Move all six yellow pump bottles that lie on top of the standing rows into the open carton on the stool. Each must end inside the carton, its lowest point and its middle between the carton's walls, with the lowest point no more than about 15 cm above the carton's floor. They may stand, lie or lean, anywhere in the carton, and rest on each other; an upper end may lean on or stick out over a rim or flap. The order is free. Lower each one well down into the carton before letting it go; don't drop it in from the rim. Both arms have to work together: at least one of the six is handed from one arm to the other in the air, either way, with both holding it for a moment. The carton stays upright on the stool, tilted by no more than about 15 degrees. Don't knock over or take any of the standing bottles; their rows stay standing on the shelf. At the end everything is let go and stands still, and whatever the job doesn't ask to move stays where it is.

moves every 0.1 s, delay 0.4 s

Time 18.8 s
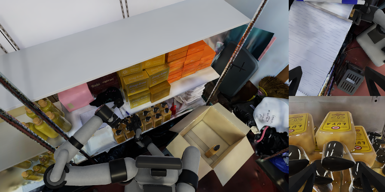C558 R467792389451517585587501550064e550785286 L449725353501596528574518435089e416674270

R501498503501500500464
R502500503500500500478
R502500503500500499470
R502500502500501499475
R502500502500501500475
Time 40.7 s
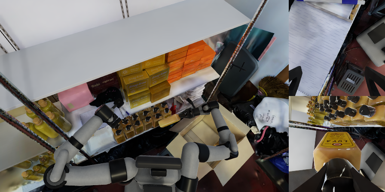C558 R567774379415551490546583532025e612725306 L449725353501596528574518435089e416674270

R580491487507499474490
R578510491507497475490e502478480
R577524497508496476490e502489487
R570535504509497479490
R562538505508498482490
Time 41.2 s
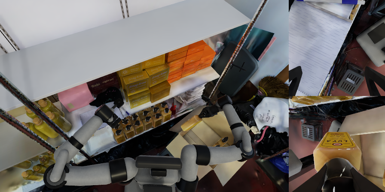C558 R601765373446584492575552541025e615703300 L449725353501596528574518435089e416674270

R552535502506500485490
R544529502505500488490
R530512502503501492490
R524501501502504494490
R519494502502504495490
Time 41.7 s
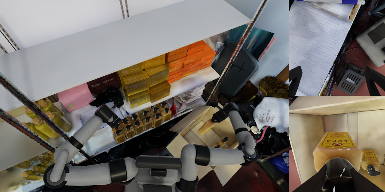C558 R624783372472596497580525555025e616702296 L449725353501596528574518435089e416674270

R519494502502504495490
R519494501501504495490
R520494501501504495490
R521504502502502494490
R521515502503501494490
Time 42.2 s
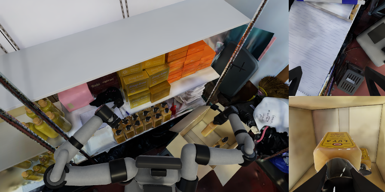C558 R627787372475597498579521557025e616705296 L449725353501596528574518435089e416674270

R524533503503498493490
R524545504503496493490
R524555506503495492490
R520560506503495493490
R513561504503497496490
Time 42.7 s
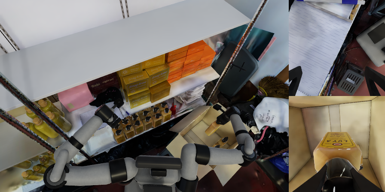C558 R637791374484599503582512557025e616709297 L449725353501596528574518435089e416674270

R505560501501498498490
R501554500
R500547501
R498537502
R498532502
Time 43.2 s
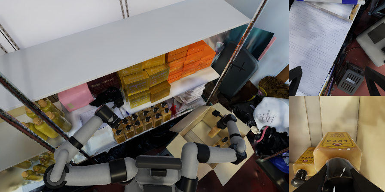C558 R645819376493600507578501562025e614724302 L449725353501596528574518435089e416674270

R498524501
R498518499
R499509499
R500503500
R500502499
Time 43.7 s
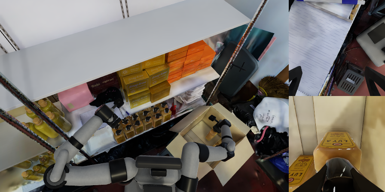C558 R646836376494600507578501562025e608737308 L449725353501596528574518435089e416674270

R501502499
R502502498
R501502499
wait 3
R501501499
R501501499
hold
hold
R501501499500500500540
R501500499500500500540
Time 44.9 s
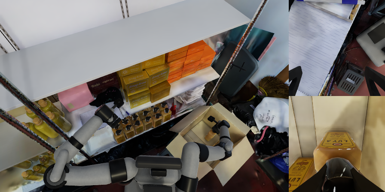C558 R645838376494600507578501563026e607740309 L449725353501596528574518435089e416674270

R499500499500500501535
R496501500500500501515
R497501499
R498501499
R498501498
R498502498
R500492500
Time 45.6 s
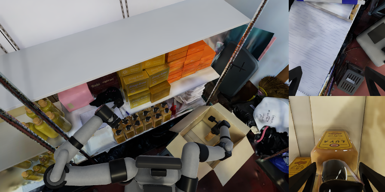C558 R646838377495600508578499562064e607740309 L449725353501596528574518435089e416674270

R502481502
R503463503
R504449504
R488441513500502500500
R474441517500503500500
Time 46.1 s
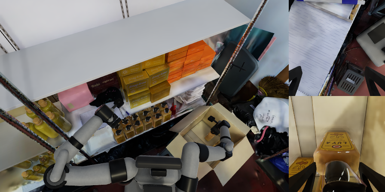C558 R645836376493600507577501563064e608736308 L449725353501596528574518435089e416674270

R455451520502501501500
R445461520503500501500
R443470515505499501500
R440474513507497503500
R439479509508493503500
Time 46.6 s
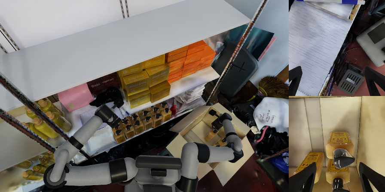C558 R635812382493599507579501561064e614723304 L449725353501596528574518435089e416674270

R439483505509490503500
R435489501511486504500
R436491500512483504500
R434498496512480504500
R433499496514479503500
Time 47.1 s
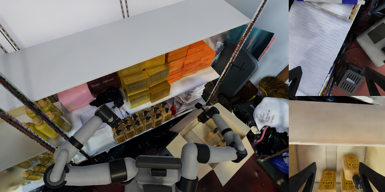C558 R603800389486597519573497568064e614718302 L449725353501596528574518435089e416674270

R434500498515480502500
R434501498515481502500
R430501500515483503500
R426501500515486505500
R428500501514492507500
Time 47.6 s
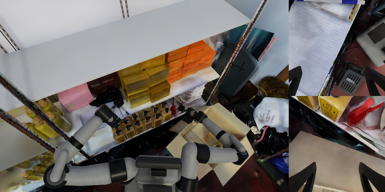C558 R570798390474590534548481586064e614721301 L449725353501596528574518435089e416674270

R427500500513495508500
R427499498511501512500
R429498498509506515500
R431499495506511519500
R432500494504514523500
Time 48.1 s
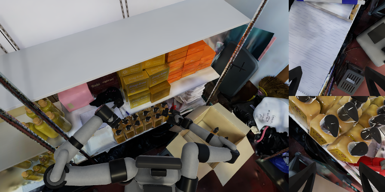C558 R540798391461578548533463587064e610733304 L449725353501596528574518435089e416674270

R441503492501517525500
R450505493499518525500
R457505493498517524500
R461505493498516523500e445547461
R470505494499514519500e448539459
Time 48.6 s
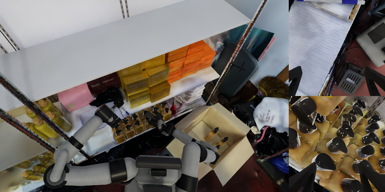C558 R504797391450554568561466571064e591761304 L449725353501596528574518435089e416674270

R475506493498513517500
R483504495498510512500
R489502498499508508500
R494499500501505504500e479508483
R497501499e485506486
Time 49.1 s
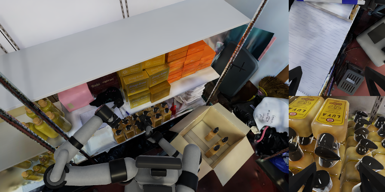C558 R486800387453537580585494553064e569781291 L449725353501596528574518435089e416674270

hold
R502498503
R502497504
R501498503
R501498502
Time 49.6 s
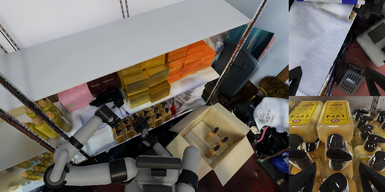C558 R482801386457534583589501546064e559785284 L449725353501596528574518435089e416674270

hold
hold
hold
hold
R494503509
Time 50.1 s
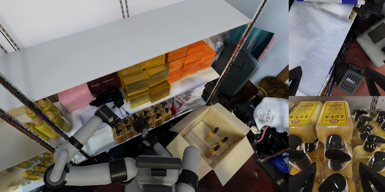C558 R483801386457534584589501546064e559785284 L449725353501596528574518435089e416674270

R489505517500502500500
R485506525e467501508
R483503529e463500508
R485502523
R487504515
R492501507500500501478
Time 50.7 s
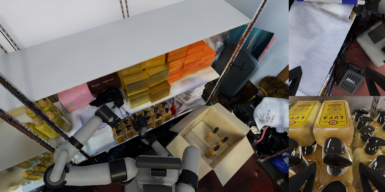C558 R480802393458534584589499545064e554785287 L449725353501596528574518435089e416674270

R495501502500500500478
R494498498500500500463
R495501498500500500478e498500501 Le500500500
R495501497500500500488
R496502497500500500475
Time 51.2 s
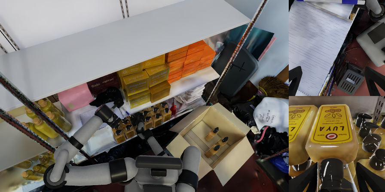C558 R476803400459534584590501544041e545784291 L449725353501596528574518435089e416674270

R497502497500500500475
R497501497500500500475
R497502497
R497502497
R499494498501499506490
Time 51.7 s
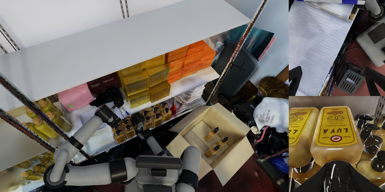C558 R475803400459534584590501544026e545784291 L449725353501596528574518435089e416674270

R501486499502497512490
R501487501502498511490e504502495 Le500500500
R506485504497497517490e501503492
R508480506493494527490
R508482506496496519490e504502495 Le500500500
R506481504495495519490
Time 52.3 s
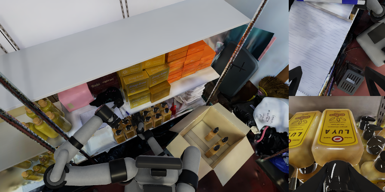C558 R475802399454530584589508546026e545785289 L449725353501596528574518435089e416674270

R506476504491492526490
R512474506489491530490
R511474505488492529490
R508471501491493524490
R503474501497496514490e501500504 Le500500500
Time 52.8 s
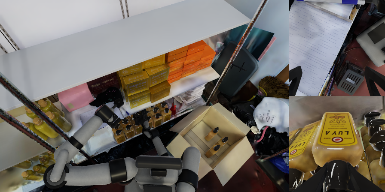C558 R479799400436521574573546550026e546786286 L449725353501596528574518435089e416674270

R502473500498496513490
R502478501499497509490
R502481503502499505490
R499481503503499504490
R499481503503499504490
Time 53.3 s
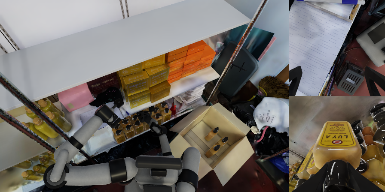C558 R483795400425511565550574545026e546787286 L449725353501596528574518435089e416674270

R499481503503499504490
R498481503504499504490
R499485503503500503490
R500491502
R500495501
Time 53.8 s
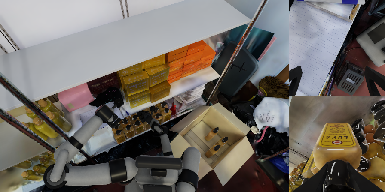C558 R484794400424510564548576544025e546787286 L449725353501596528574518435089e416674270

R500498501
R500498501
hold
hold
hold
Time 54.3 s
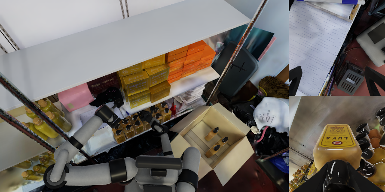C558 R484790400424507564546576546025e546787287 L449725353501596528574518435089e416674270

R509499499499498500490
R519499499498495500490
R536497497496491499490
R546497495494488498490
R555494492493485498490
R560494491492483498490
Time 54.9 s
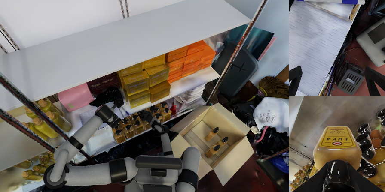C558 R486789400422506562543577547025e549786288 L449725353501596528574518435089e416674270

R565495491491483496490
R566497492489483496490
R567499491488484494490
R571498491488485492490
R572494490488487490490e572437519
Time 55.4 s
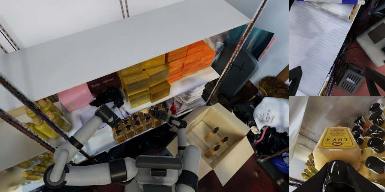C558 R513785396409513540532582547025e568780296 L449725353501596528574518435089e416674270

R573492490488488489490e567424517
R573488487488490486490
R577483489490493482490
R575475488492494478490
R571470485493495476490e521415500
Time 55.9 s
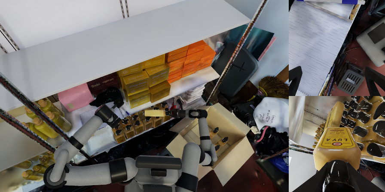C558 R543783388404526509528588538025e596757305 L449725353501596528574518435089e416674270

R569467481497497473490e517420489
R570465480501498472490
R571472475504497471490
R567480468503496472490
R566494462504496472490e505452460
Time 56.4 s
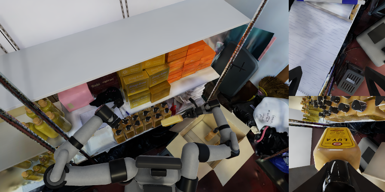C558 R572774377418556488551580531025e612722306 L449725353501596528574518435089e416674270

R568503462506496473490e501455457
R564513461508497474490
R559520459509497476490
R546527458507497480490
R539531458505499483490
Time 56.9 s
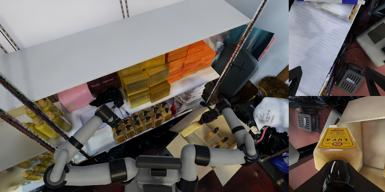C558 R599769360453587484575549545025e615697291 L449725353501596528574518435089e416674270

R530527466503500487490
R525520474503500489490
R522508489502501492490
R519500495501502494490
R518497499500502495490
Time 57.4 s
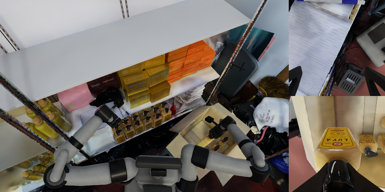C558 R612783340479597490580523556025e613684277 L449725353501596528574518435089e416674270

R518497500500502495490
R518497500500502495490
R517497500500502495490
R516505492501501494490
R514514486502500494490
R510530473502498494490
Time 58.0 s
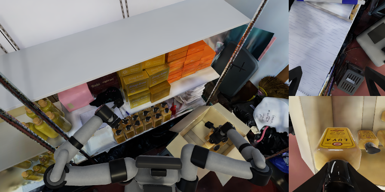C558 R613786338482598492580519557025e612683274 L449725353501596528574518435089e416674270

R506540468502496494490
R506550467502496493490
R508555470503497492490
R507558481503498494490
R505559488502498496490
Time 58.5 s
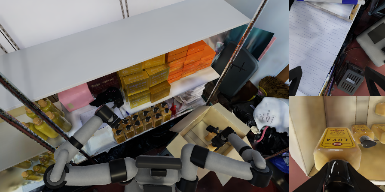C558 R618795329491600496580510559025e612684274 L449725353501596528574518435089e416674270

R500554495
R498549497
R497540498
R501532502
R502523503
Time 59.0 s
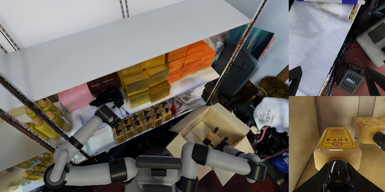C558 R621819321500600499579500562025e615694279 L449725353501596528574518435089e416674270

R502518501
R502510500
R503504501
R503500501
R504500501
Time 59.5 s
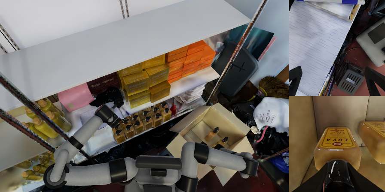C558 R619837320499600499579502562026e617708285 L449725353501596528574518435089e416674270

R503501502
R503500501
R504500502
R503500501
R502500501
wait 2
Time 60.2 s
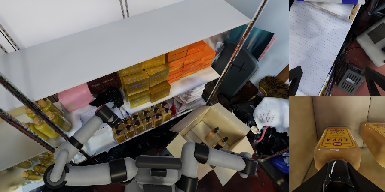C558 R620838320500600499578501562026e617710286 L449725353501596528574518435089e416674270

hold
R498500499
R498500499
R498500499
R498500499
